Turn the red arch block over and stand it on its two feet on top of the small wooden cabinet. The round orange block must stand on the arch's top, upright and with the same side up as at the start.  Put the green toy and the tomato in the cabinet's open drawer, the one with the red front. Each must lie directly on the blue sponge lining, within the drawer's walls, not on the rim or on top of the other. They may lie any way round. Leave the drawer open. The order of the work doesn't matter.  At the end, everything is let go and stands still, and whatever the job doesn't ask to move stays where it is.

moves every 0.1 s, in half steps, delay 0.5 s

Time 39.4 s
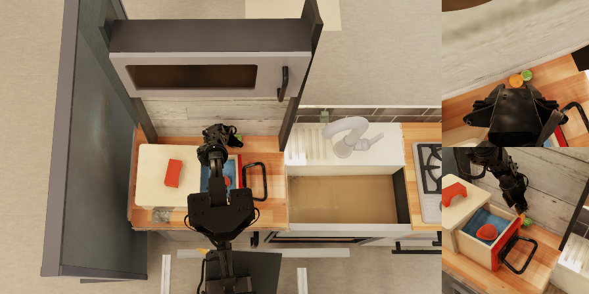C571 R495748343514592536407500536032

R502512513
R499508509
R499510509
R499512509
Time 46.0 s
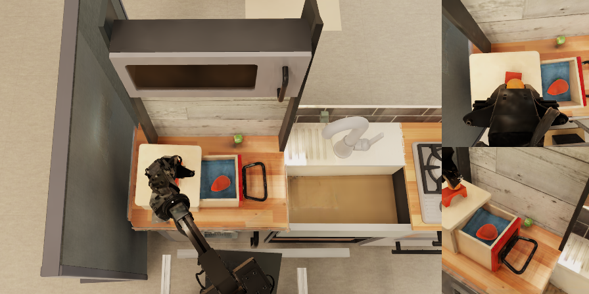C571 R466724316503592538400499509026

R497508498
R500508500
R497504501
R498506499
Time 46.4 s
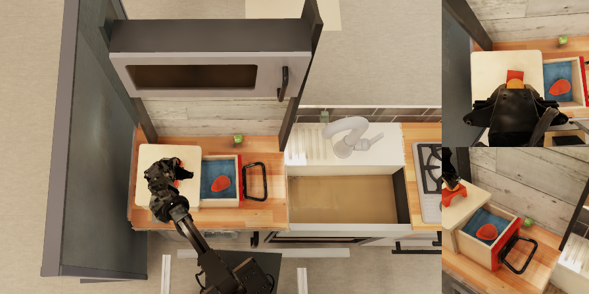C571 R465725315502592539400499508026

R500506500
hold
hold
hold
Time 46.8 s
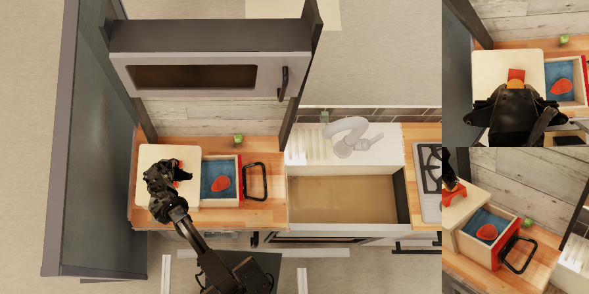C571 R464725314502592539400499508026

hold
R500500500500498500518
R499500502500500500518
R500500500501500498515
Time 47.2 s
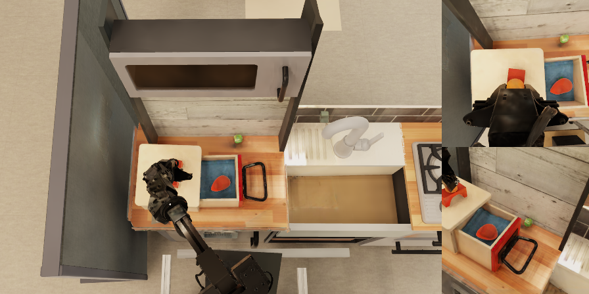C571 R465726314503592539400500508026

hold
hold
hold
hold
R498488496499500502500
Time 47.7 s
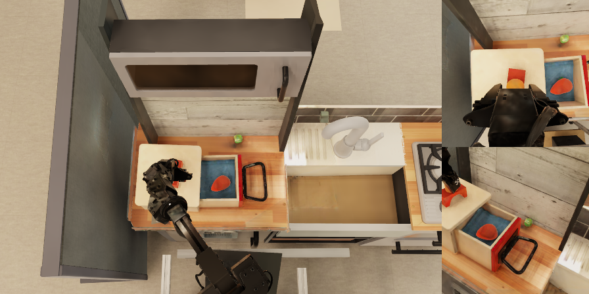C571 R464726315503592539400500508042

R497476494
R500472493
R498470492501496503500
R505466499
R514466504499500502500
R526470515
R535476523
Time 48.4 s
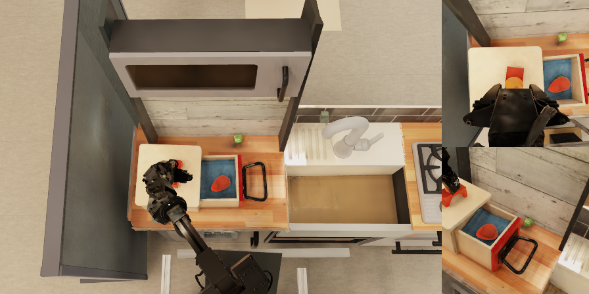C571 R465726314505593537400502508043

R543486534501500503500
R548492541
R556496546
R557496549
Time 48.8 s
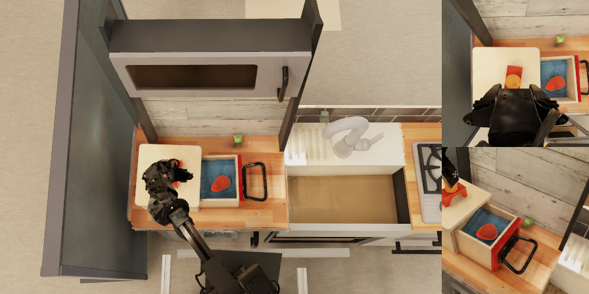C571 R466721313503593537400502505043

R549500540
R549504540499502502500
R551510543
R560514551
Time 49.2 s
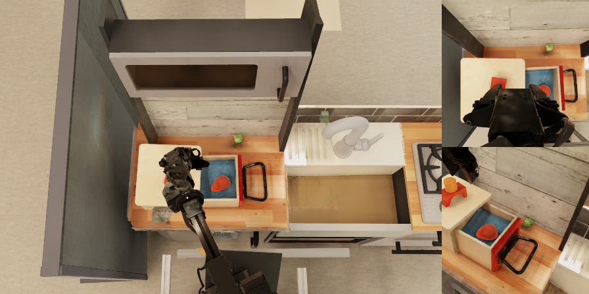C571 R475718319502593537400501504043

R538510531
R534520529
R540530535
R550542538500500500500
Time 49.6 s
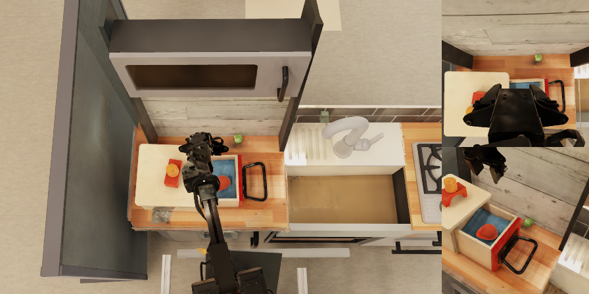C571 R485718327502593536400501503043

R534526525
R519534515
R519554515499500502500
R522572513
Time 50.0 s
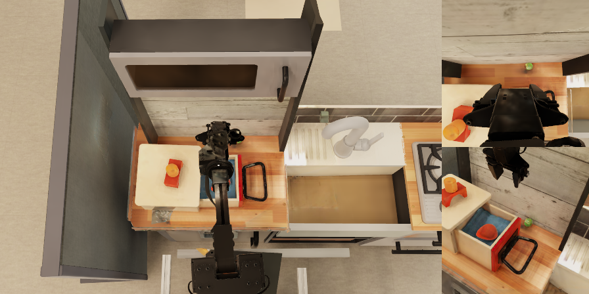C571 R493722334502593536400501503043

R518548506
R511548504
R509554508
R510562503496500500500
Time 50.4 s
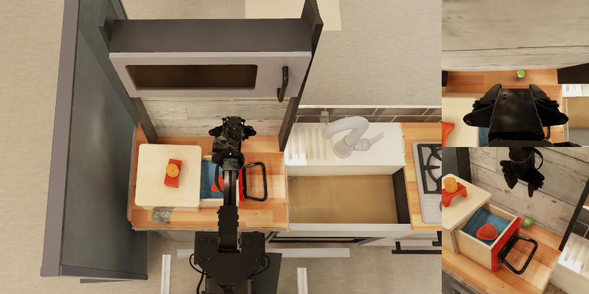C571 R499729339502593537400501503043

R505536499
R505524503
R507526508
R506530510
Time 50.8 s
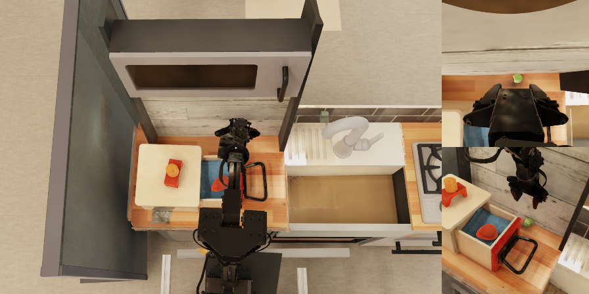C571 R502740342501593537400500503043

R505518507
R504514505
R503512506
R504514505
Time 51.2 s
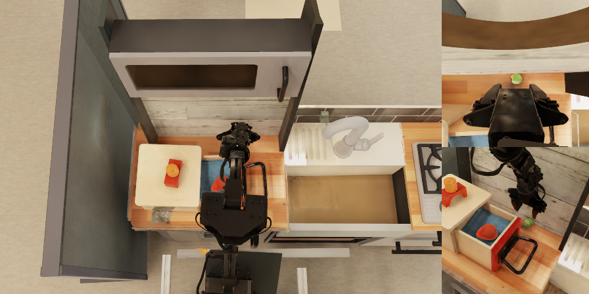C571 R502748342502594535400501502043

R503512506
R505512507502498501500
R504514509
R505510507
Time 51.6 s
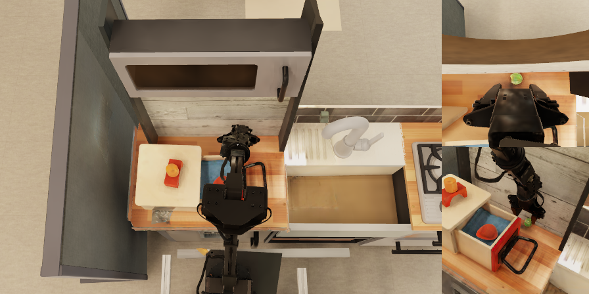C571 R502752342501594533400501503043

R506502506
R506498506
R504498505
R504498505
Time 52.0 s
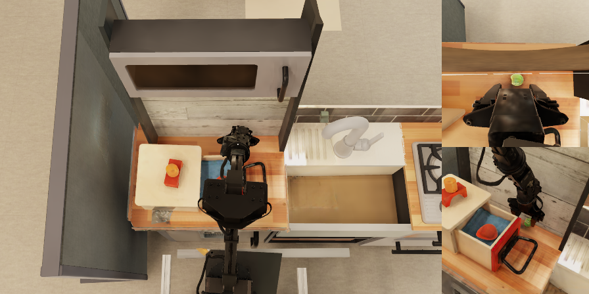C571 R502755343501594533400500501043

R504498505
R502500504
hold
hold
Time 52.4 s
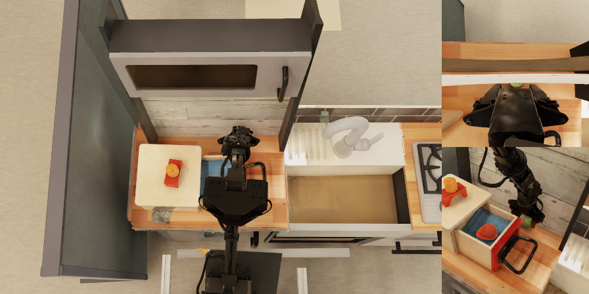C571 R503756343501594533400500501043

hold
R497514505
R494528510
R494532510
R497526510
R497514505
R497504501
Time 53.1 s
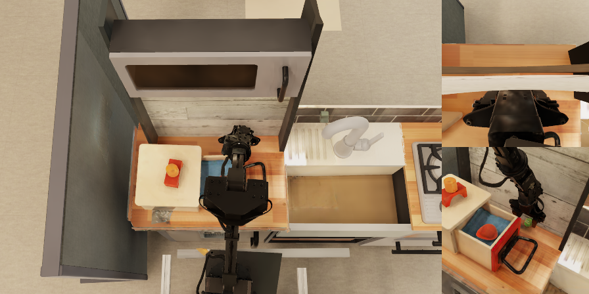C571 R503756344501594534400500502043

R498500499500498500460
R496500500501498498460
R496500500501498498472
R497500501500500500480
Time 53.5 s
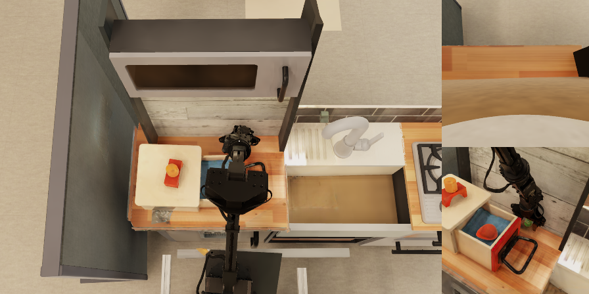C571 R503761346501594534400500503043

R497500501500500500480
R498500499500500500480
R497492494498500499490
R495482488
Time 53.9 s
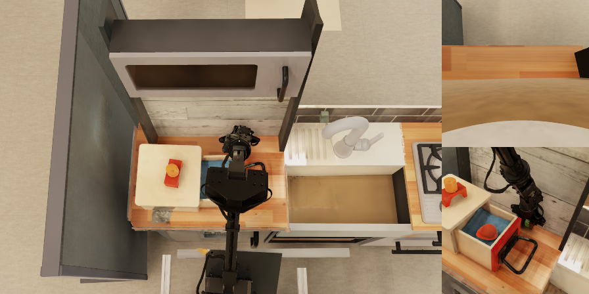C571 R503762346501594534400500502021

R496480486497494501490
R501478491496492502490
R499474495495484504490
R494468494495478504490
R500474500498488503490
R503486499
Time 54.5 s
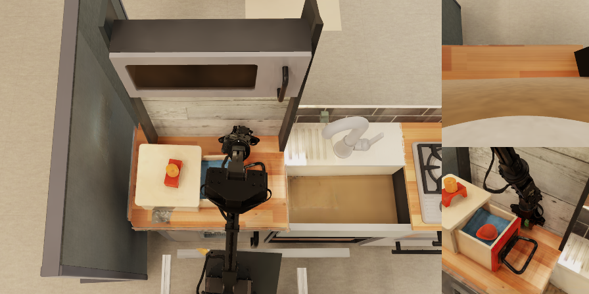C571 R503761346501594534400501502021

R503494499
R502494501
R502494501
R503496499
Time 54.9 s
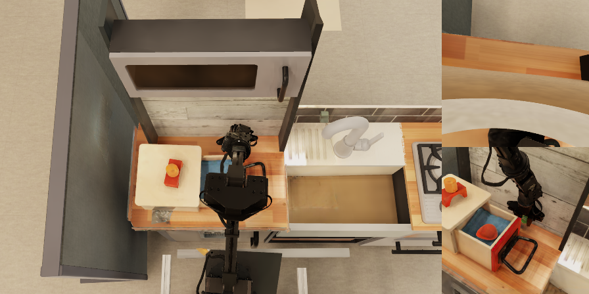C571 R501757344496595530401499490021

R502494501
hold
hold
hold
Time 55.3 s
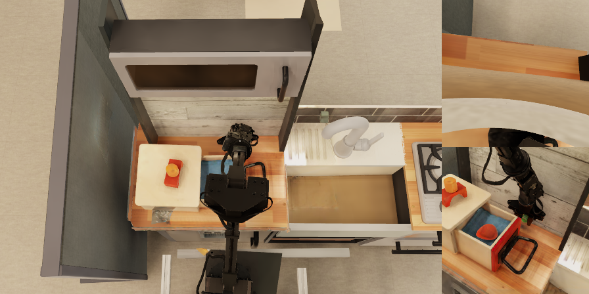C571 R501757344495595530401498489021

hold
R497494498500490500490
R496486495499482502490
R496482495498480503490
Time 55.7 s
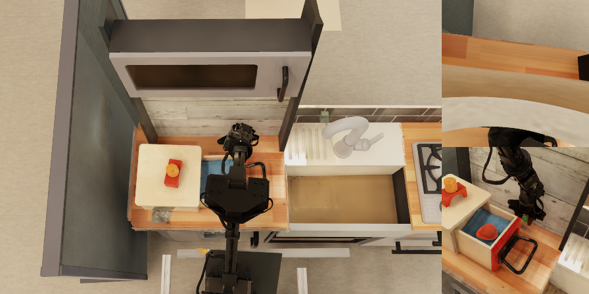C571 R501756344495595530401498489021

R498484496498480503490
R496482491499480502490
R493480484499480502490
R492470482499480502490
R491464483499480502490
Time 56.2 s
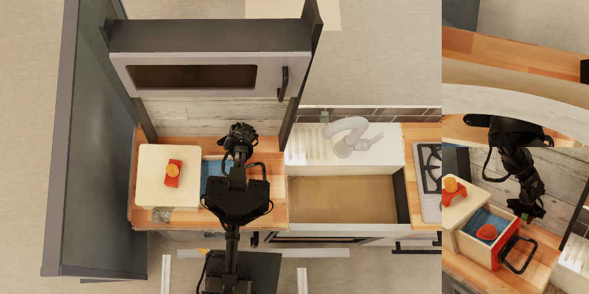C571 R501755343491596528402497480021

R487458479501476498490
R485454475502474497490
R477452456502476497490
R475454439500478496490
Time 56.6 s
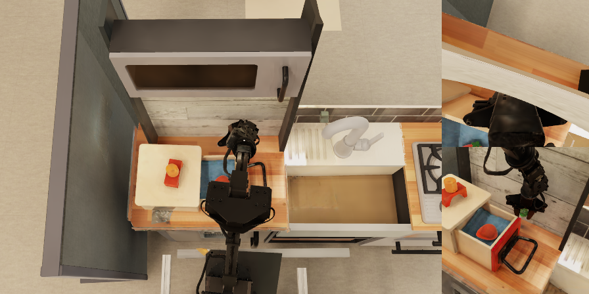C571 R500750342486595526406496465021

R469482429500482496490
R467506433504486498490
R475516444501490498490
R483526465
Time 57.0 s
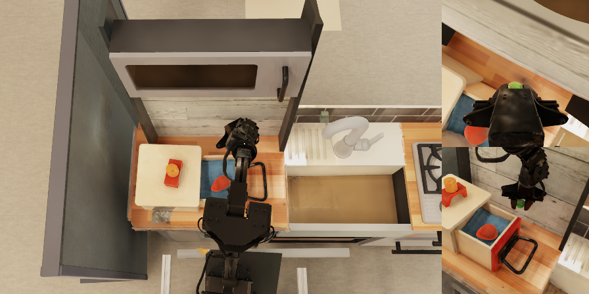C571 R498740338481595526412496452021

R489534480
R490536485496500500490
R494532487
R496532491
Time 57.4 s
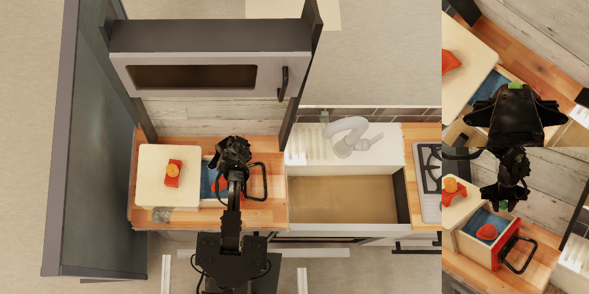C571 R492737325481595524419498442021

R496528491
R497524494
R495522493
R497522494
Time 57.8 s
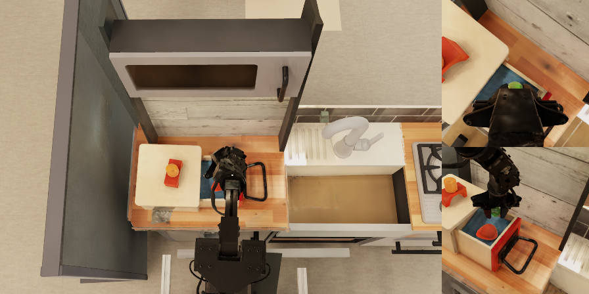C571 R491740322481595526419499441021

R498524492
R500522493
R499514495
R499510495
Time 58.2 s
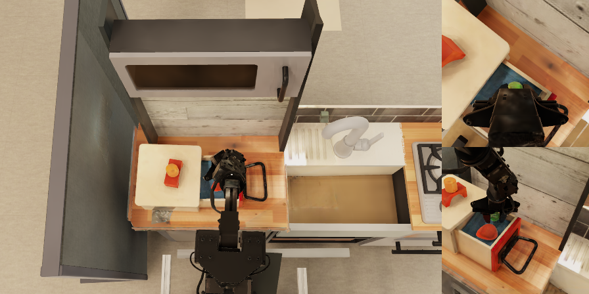C571 R490744322480595525419499442021

R499510495
R499510495
R499508495
R498506496
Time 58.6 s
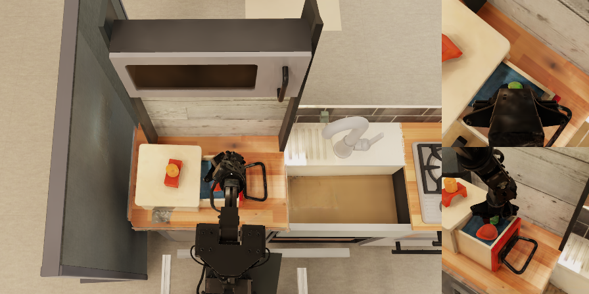C571 R490746322480595525419499441021

R499504497
hold
hold
hold
hold
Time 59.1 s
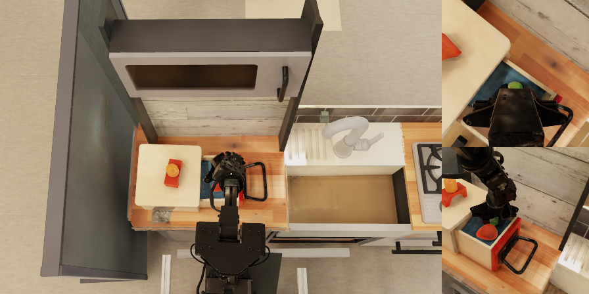C571 R490747321480595524419498441021

R500500500500500500518
R500500500500500500518
R500500500500500500515
hold
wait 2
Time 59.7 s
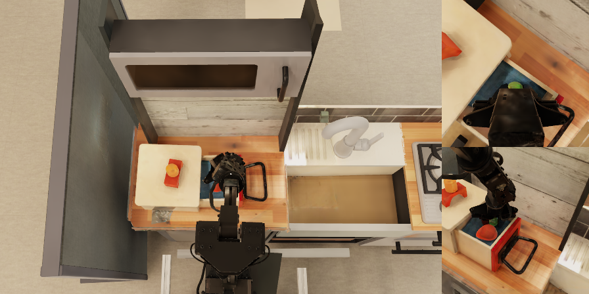C571 R490747321481595524419498441022

hold
R504490498
R507478495
R507468500503502499500
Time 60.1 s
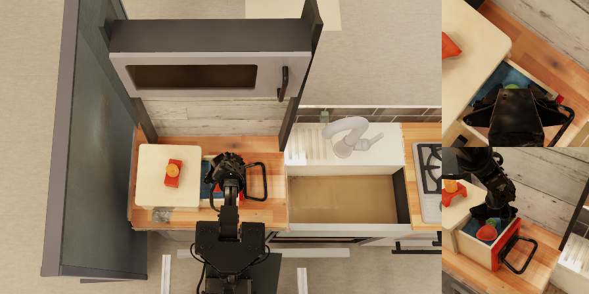C571 R490747321481595524419498441038

R506462501
R509456501
R511452497
R514438496505502499513
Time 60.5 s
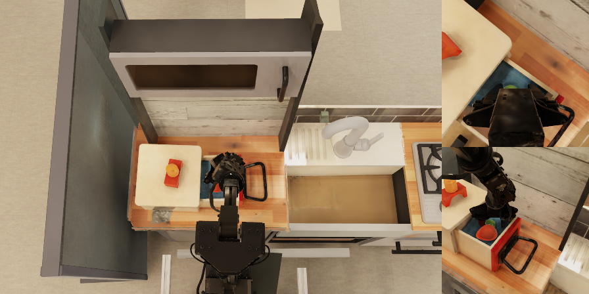C571 R490747321480595523420498440038

R513430494505502499513
R513430494504502498507
R515432495
R510456499
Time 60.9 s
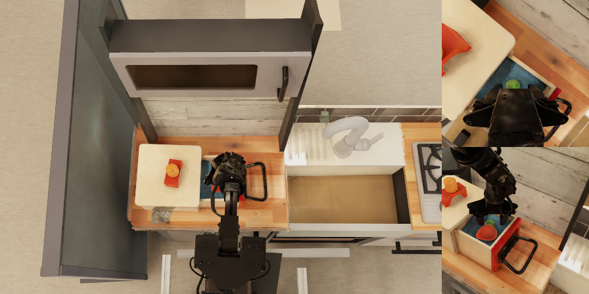C571 R490742319480596522420497440038

R506480501
R504492500
R504492500
R503494499
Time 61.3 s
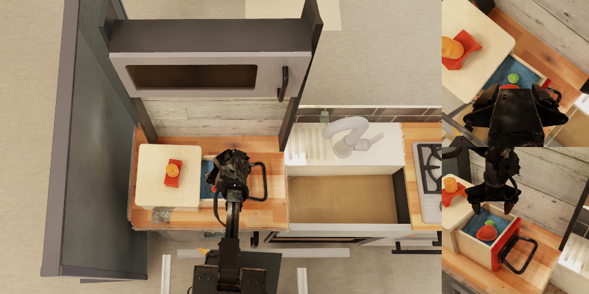C571 R492730317480596522420497440051

R504494500
R502494501
R502496501
hold
hold
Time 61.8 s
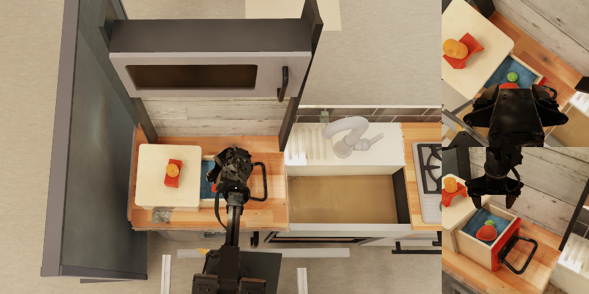C571 R493727317481595523420498440051

hold
hold
hold
hold
